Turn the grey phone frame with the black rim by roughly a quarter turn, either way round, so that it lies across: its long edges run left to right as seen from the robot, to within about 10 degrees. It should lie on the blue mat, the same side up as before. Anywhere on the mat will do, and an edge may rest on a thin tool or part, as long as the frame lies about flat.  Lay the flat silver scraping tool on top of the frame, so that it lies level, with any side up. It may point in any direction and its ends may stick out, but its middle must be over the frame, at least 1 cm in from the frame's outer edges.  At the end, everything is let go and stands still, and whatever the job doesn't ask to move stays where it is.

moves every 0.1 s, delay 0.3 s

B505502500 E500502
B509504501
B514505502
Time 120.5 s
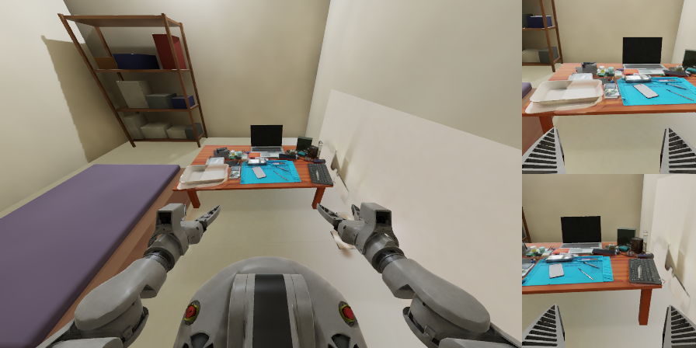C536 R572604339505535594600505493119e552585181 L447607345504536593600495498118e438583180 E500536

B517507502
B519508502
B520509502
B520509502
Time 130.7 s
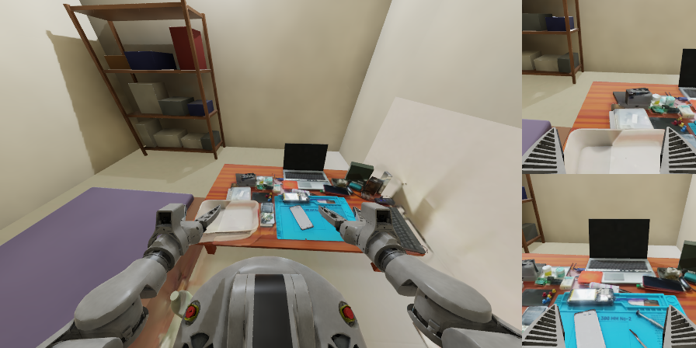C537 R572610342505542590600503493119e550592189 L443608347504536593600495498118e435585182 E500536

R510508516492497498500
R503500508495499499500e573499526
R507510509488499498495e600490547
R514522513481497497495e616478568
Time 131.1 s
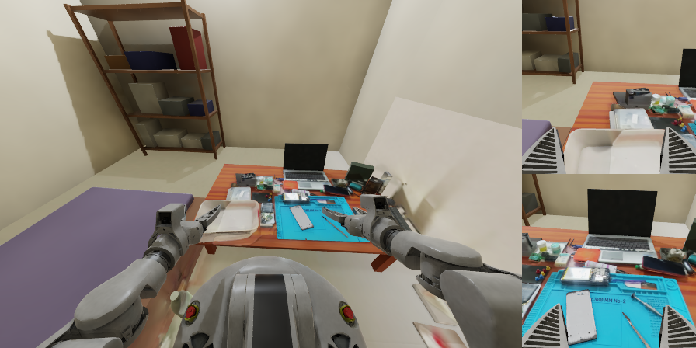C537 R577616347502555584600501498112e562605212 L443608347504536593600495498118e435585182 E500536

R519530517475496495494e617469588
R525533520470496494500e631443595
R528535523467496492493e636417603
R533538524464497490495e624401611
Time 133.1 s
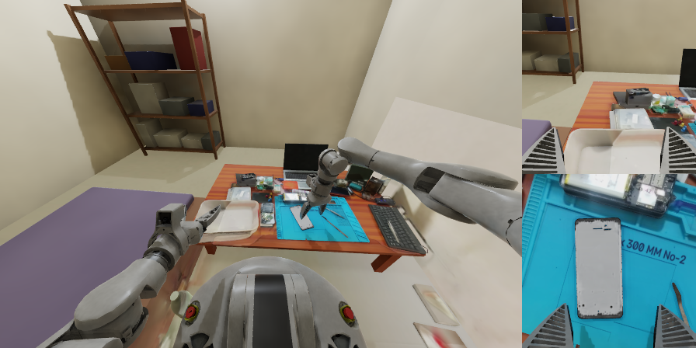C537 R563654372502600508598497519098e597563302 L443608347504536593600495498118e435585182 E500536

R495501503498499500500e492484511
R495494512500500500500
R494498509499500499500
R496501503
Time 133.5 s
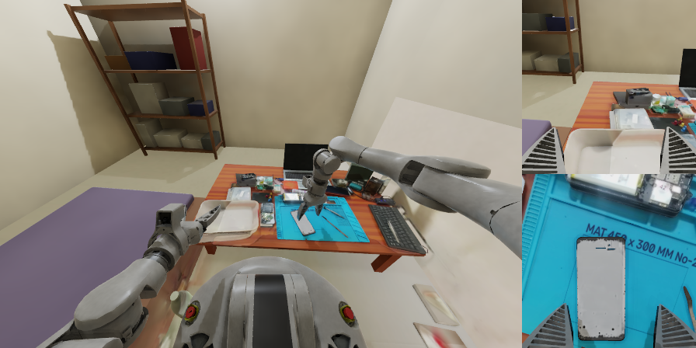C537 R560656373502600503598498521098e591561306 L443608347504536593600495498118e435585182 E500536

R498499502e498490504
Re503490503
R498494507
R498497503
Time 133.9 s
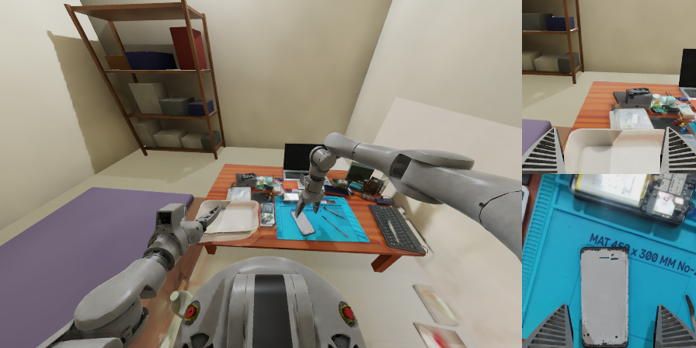C537 R558656375503600502598497521098e587558310 L443608347504536593600495498118e435585182 E500536

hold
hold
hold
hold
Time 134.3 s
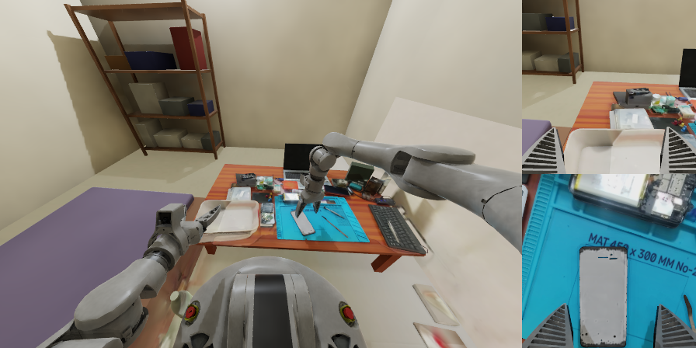C537 R558655375503600502598497521098e587556310 L443608347504536593600495498118e435585182 E500536

R497509499500500501494
R494517498500499501494
R494519496
R494516497
R497514498e498497502
R499512498e499494502
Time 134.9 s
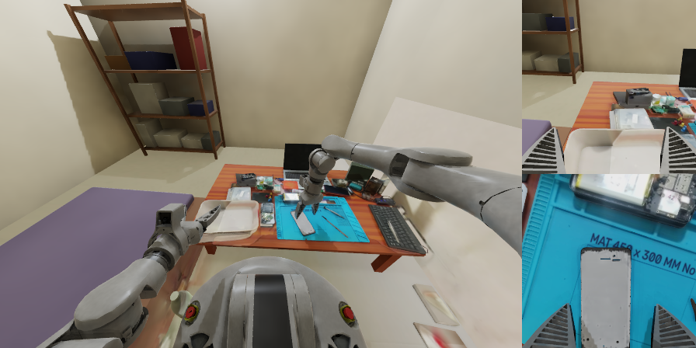C537 R557659375502600502598498521093e587557310 L443608347504536593600495498118e435585182 E500536

R496502505
R496503503
R499506501
R501507500
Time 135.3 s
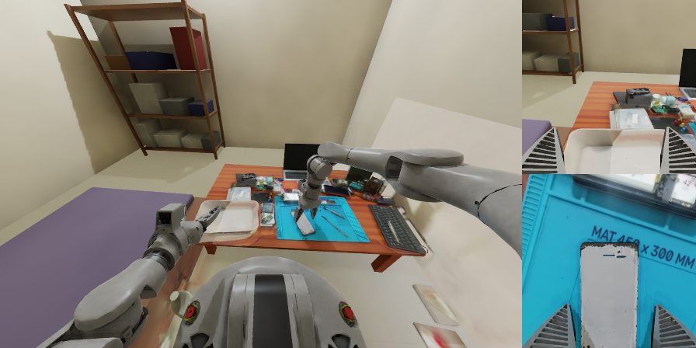C537 R556665374502600502598498521093e586558310 L443608347504536593600495498118e435585182 E500536

R501509499e498496502
R501508499e498495503
R497499505
R498499502
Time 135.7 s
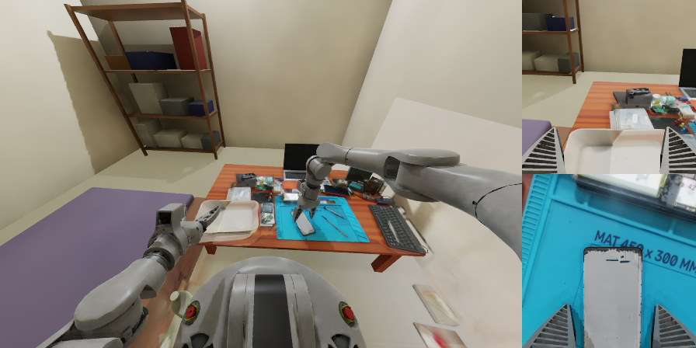C537 R556667374502600502598498521093e585558310 L443608347504536593600495498118e435585182 E500536

hold
hold
R498501500500500500493
R497503499500500500493
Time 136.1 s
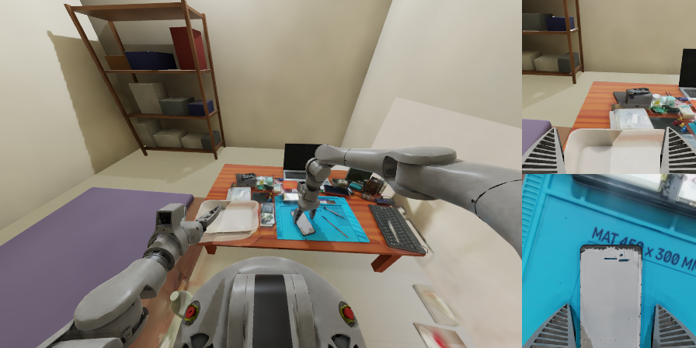C537 R556668374502600502598498522093e585557310 L443608347504536593600495498118e435585182 E500536

R498503499500500500471
R500502499500500500475
R500502498499500500491
R499502498
R499502498
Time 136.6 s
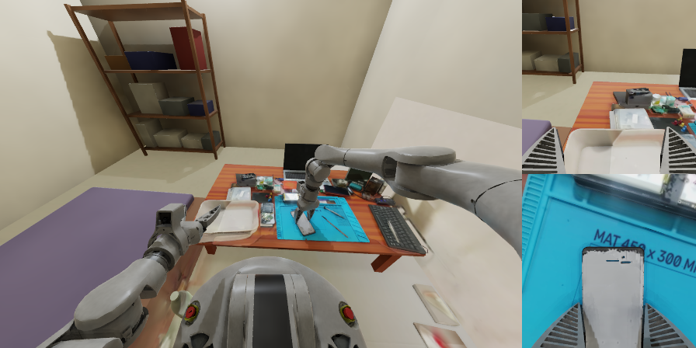C537 R555668375502600503598498521065e585557310 L443608347504536593600495498118e435585182 E500536

R499502498
R499502498
R499502498
R500502498
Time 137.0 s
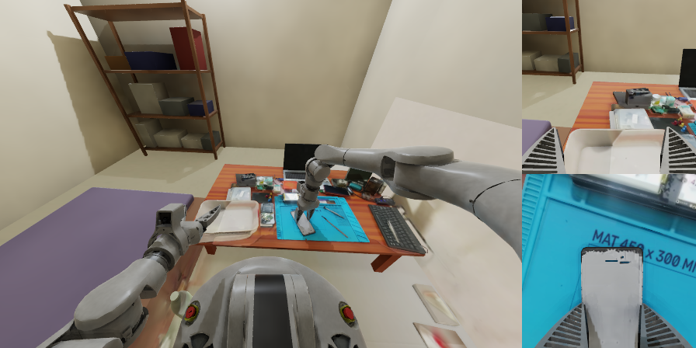C536 R555668375502600502598498521061e585557311 L443608347504536593600495498118e435585182 E500536

R500502498
R499502498
R500502498
R500502498
R500502498
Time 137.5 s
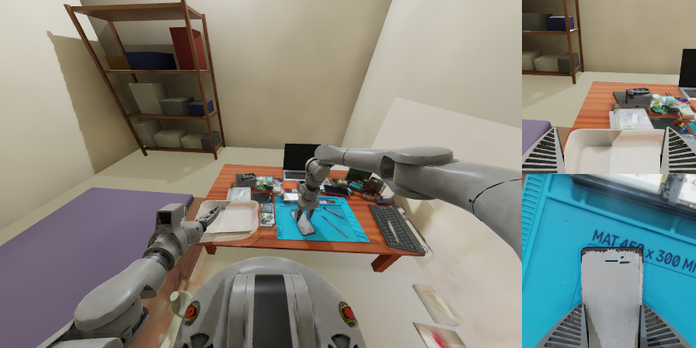C536 R555668375502600502598498521061e584557311 L443608347504536593600495498118e435585182 E500536

R500502498
R500502498
R500502498
R500502498
R500502498
R500502498500499499522
R500502498500499499522
R499502497500500500514
R500502498
R501502499
hold
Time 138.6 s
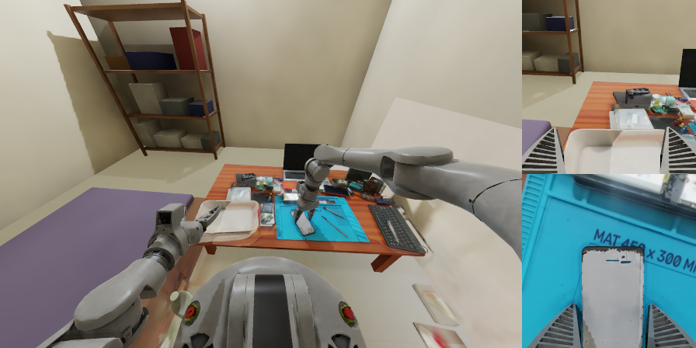C536 R555668375502600502598498522080e584557311 L443608347504536593600495498118e435585182 E500536

hold
R500501500
R500502500
hold
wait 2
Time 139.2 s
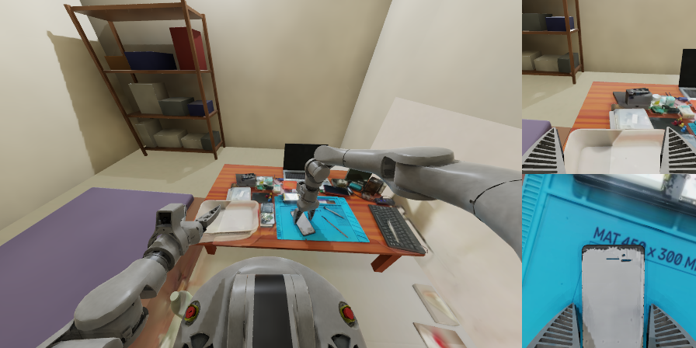C536 R555669374502600502598498521082e585557310 L443608347504536593600495498118e435585182 E500536

hold
R500500501500500500478
R500500500500500500478
R500500500500499500491
R500501500500500500492
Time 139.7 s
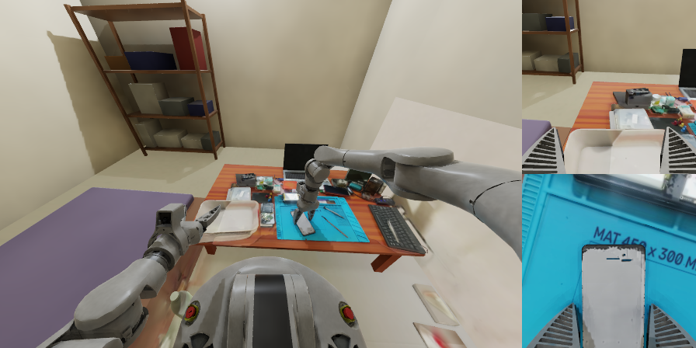C536 R555669374502600502598498521075e585558310 L443608347504536593600495498118e435585182 E500536

R500500500500500500492
R500500500500500500492
hold
hold
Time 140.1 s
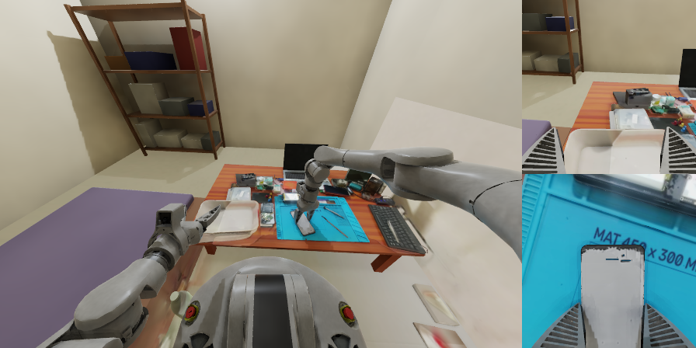C536 R555669375502600503598497521068e585557311 L443608347504536593600495498118e435585182 E500536

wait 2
R500492500500493500490
R500485500499485500490
R501486500499481500490
R499490500500481500490
R498494500500481500490
R499495501500480500490e505480504
R498495503501480501490e505478504
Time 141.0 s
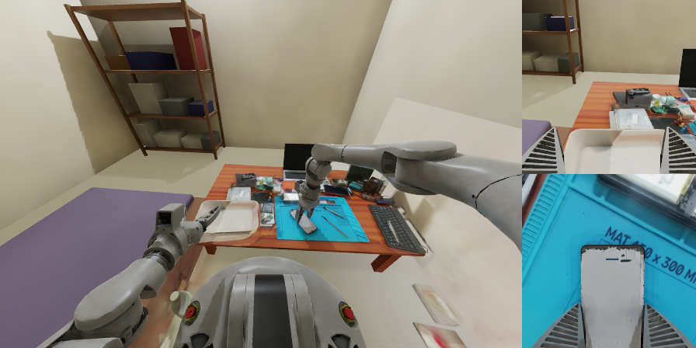C537 R555666374502600502591498541068e585554312 L443608347504536593600495498118e435585182 E500536

R495492507502480501490
R496494505501480501490
R498496503500481500490
R497496503501481500490
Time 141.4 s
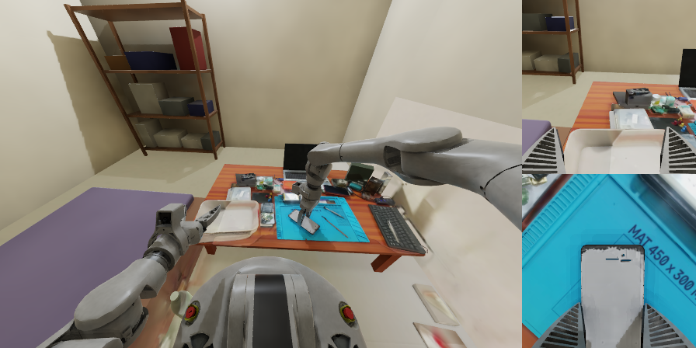C537 R555665373501600502576498565068e587547313 L443608347504536593600495498118e435585182 E500536

R496497503501480501490
R497497502500480501490
R499497502500480500490
R498498502500480500490
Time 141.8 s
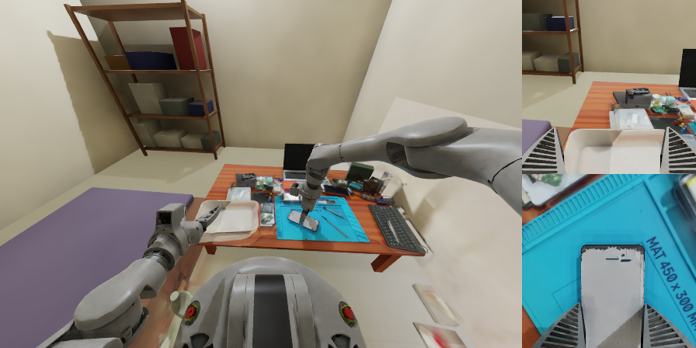C537 R555665374501600503555497584068e589543313 L443608347504536593600495498118e435585182 E500536

R497498502500480501490
R498501502501487501490e504501498
R498503502501493500490e502505498
R500506498499496500490
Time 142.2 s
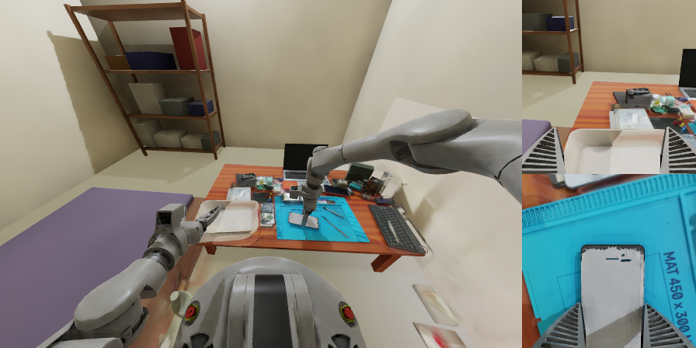C537 R555665373499600502528498596068e590540313 L443608347504536593600495498118e435585182 E500536

R500507498499496500490
R500507500500496500490
R501506499500497500490
R501503499
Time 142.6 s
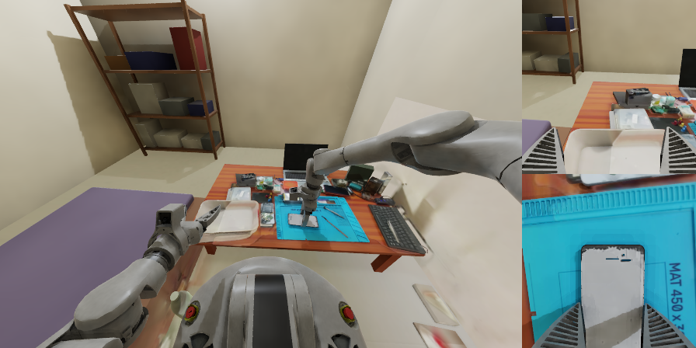C537 R554666374499600503518497598068e591540313 L443608347504536593600495498118e435585182 E500536

R502501499
R502501499
hold
hold
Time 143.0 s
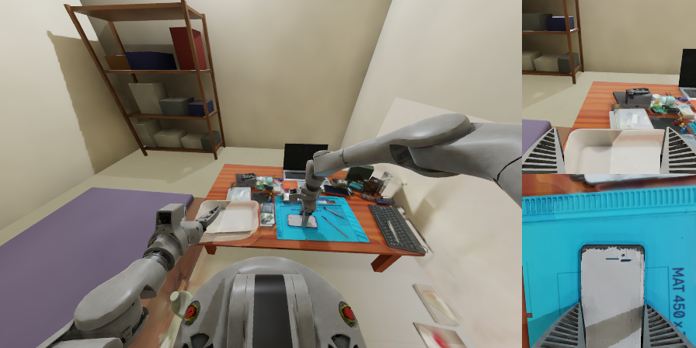C537 R554668374498600503515497599068e591541312 L443608347504536593600495498118e435585182 E500536

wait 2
R500502499
R500503500
R500502500500500500519
R500501500500500500519
R500500501500500500513
hold
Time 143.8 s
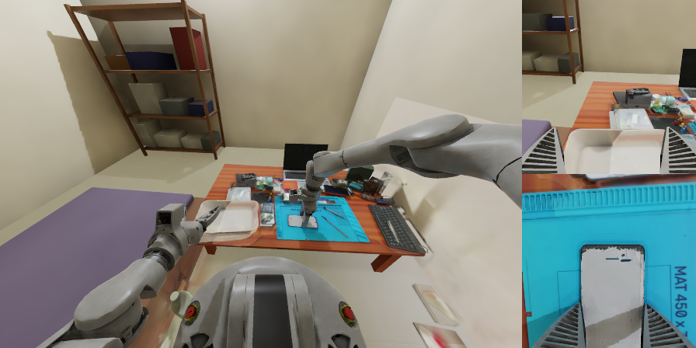C537 R554669374498600503515497599070e591542312 L443608347504536593600495498118e435585182 E500536

hold
hold
hold
hold
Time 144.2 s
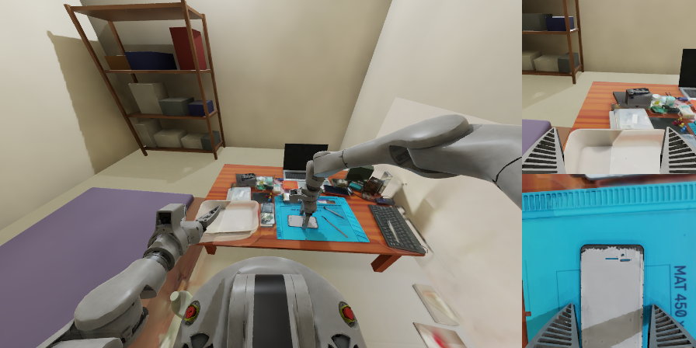C537 R554669374498600503515497599084e591541312 L443608347504536593600495498118e435585182 E500536

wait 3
R502485499500506500500
R505471499500512500500
R515472501500516500495
R525481500501517500495
R532489497501518499490
R535492495500519500493
R536493495500519500490e522505486
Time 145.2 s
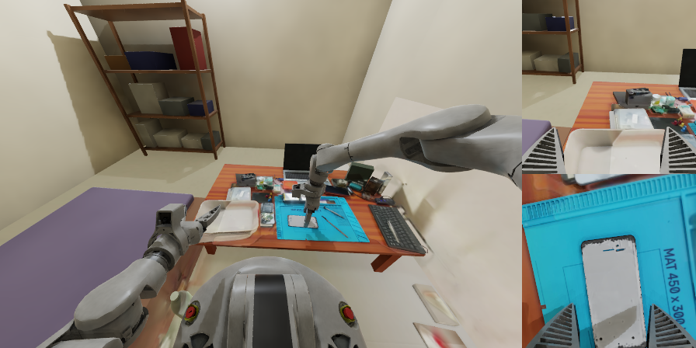C537 R558661372499600502530498595081e594538311 L443608347504536593600495498118e435585182 E500536

R537494495500518500493e521507485
R539498490499518500491
R537498490500519500494
R522498495500511500500
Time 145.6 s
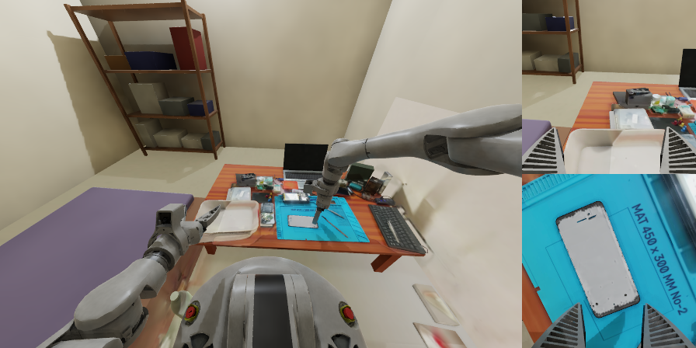C537 R572658371500600503553497585067e602537307 L443608347504536593600495498118e435585182 E500536

R519498494499509500493
R521497495500511500493
R523497496500512500500
R513498497500507500500
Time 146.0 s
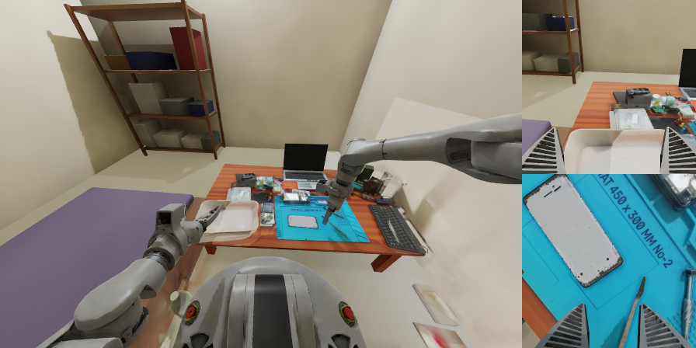C537 R584657369501600503569497573058e608539302 L443608347504536593600495498118e435585182 E500536

R511498497500506500493
R510498496500507500493
R511499497500506500500
R509499497499505500500
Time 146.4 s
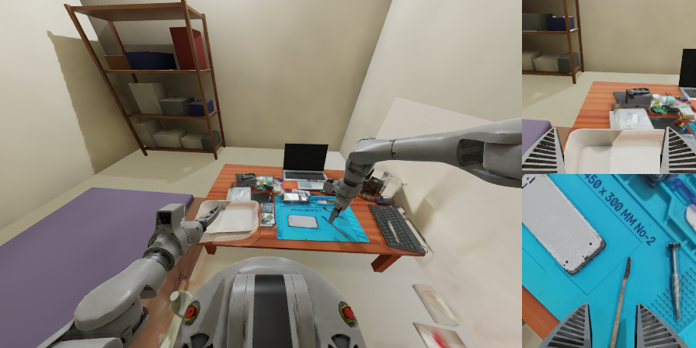C537 R591656368501600503577497564051e610539299 L443608347504536593600495498118e435585182 E500536

R507498498499505500500
R506498498500504501500
R506499498500504501500
R506499498500504500500
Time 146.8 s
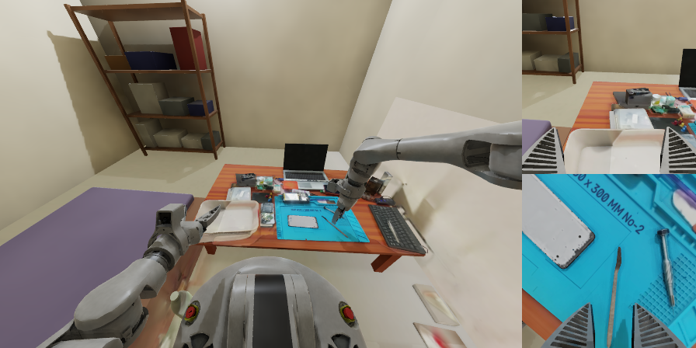C537 R595656367502600503581497558045e612539298 L443608347504536593600495498118e435585182 E500536

R504498499500503500500
R502499498e501494500
Re500494501
R499496505
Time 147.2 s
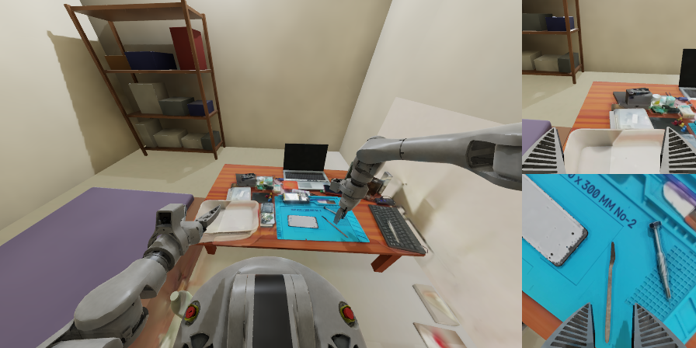C537 R597656366502600503584497554045e612539297 L443608347504536593600495498118e435585182 E500536

R498496504
R499498502
R499498502
hold
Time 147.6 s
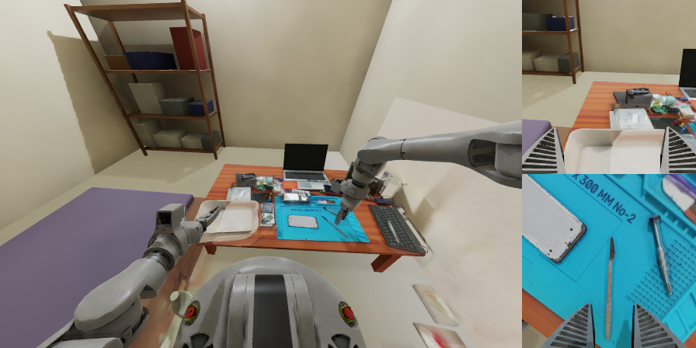C537 R598656365502600502584498554045e612538297 L443608347504536593600495498118e435585182 E500536

hold
hold
hold
hold
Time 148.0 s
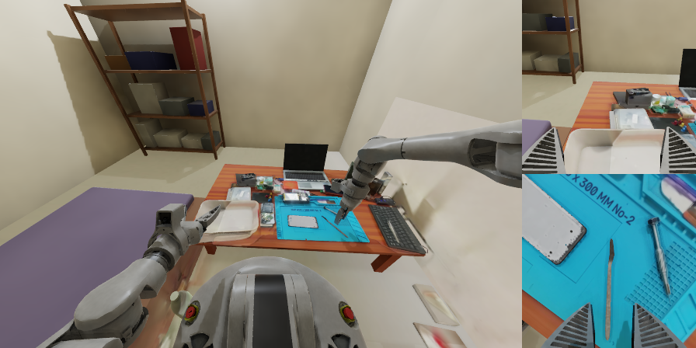C537 R598656366501600502585498553045e612538297 L443608347504536593600495498118e435585182 E500536

R498510501500501500480
R496518502500502500480
R494520500500501500493
R495518499500500500496
R497515499
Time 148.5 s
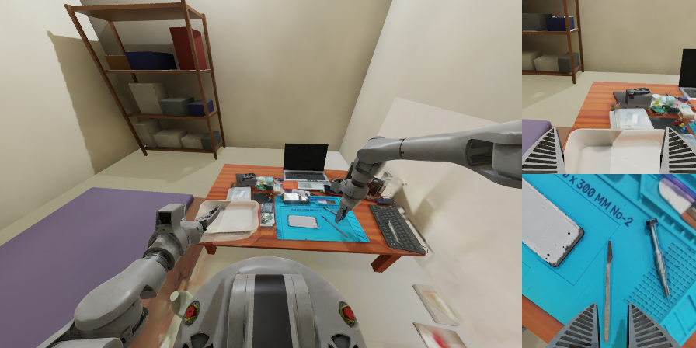C537 R598657367502600503585497552028e612539298 L443608347504536593600495498118e435585182 E500536

R498513499
R498509499
R498508499
R498508500
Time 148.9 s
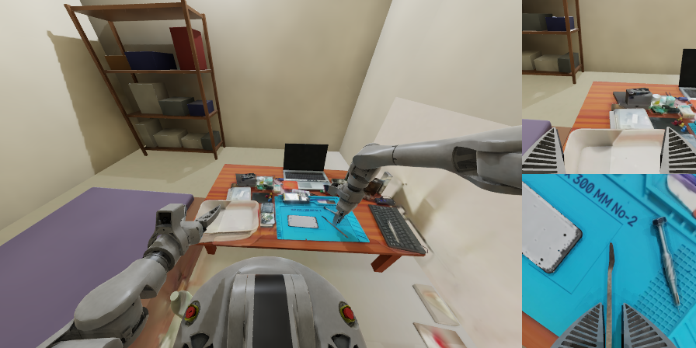C537 R597663367502600503586497552020e610543299 L443608347504536593600495498118e435585182 E500536

R498508500
R499508499
R499507499
R499505499
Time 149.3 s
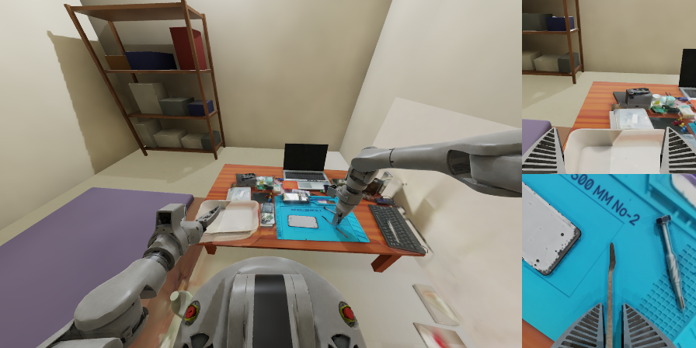C537 R596666367502600503586497552020e609544299 L443608347504536593600495498118e435585182 E500536

R499503499
R499502499
hold
hold
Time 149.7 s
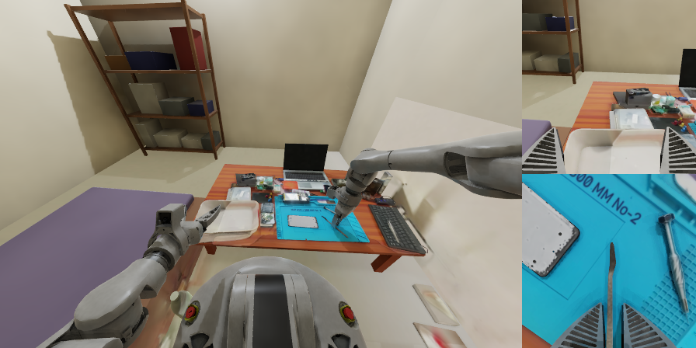C537 R596668367502600503586497552020e609545300 L443608347504536593600495498118e435585182 E500536

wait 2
R499501500
R498503499
R499503499
R499503499
R499502500500501500480
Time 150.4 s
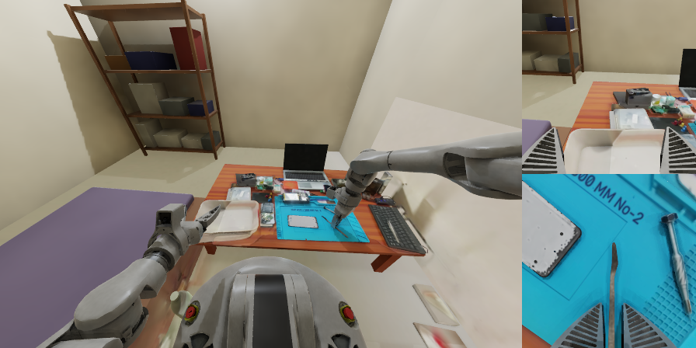C537 R596668367502600503586497552020e609546300 L443608347504536593600495498118e435585182 E500536

R499502500500501500480
R500500500500501500495
R500500499500500500495
R500501499500500500495
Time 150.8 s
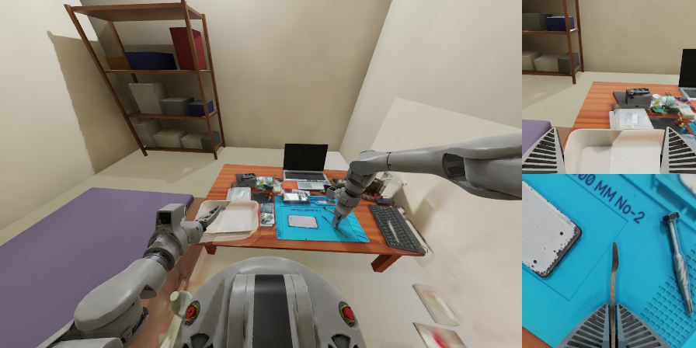C536 R596669367502600503586497552006e609546300 L443608347504536593600495498118e435585182 E500536

R499501500
R499500500
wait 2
R497490500
R495479500
R484477503
R473481506
